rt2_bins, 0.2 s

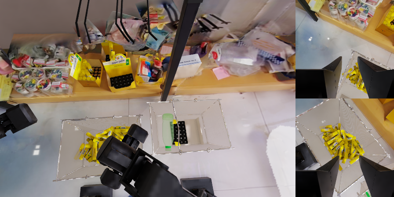R 221 86 288, 29 44 -85, 84 -54 1, 36. L 309 396 383, 42 21 -88, 45 -89 1, 28. Camera 202 -12 814, 36 -2 -93, -6 -100 0

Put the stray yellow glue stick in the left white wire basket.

1 128 128 128 128 128 128 149 128 128 128 128 128 128 167
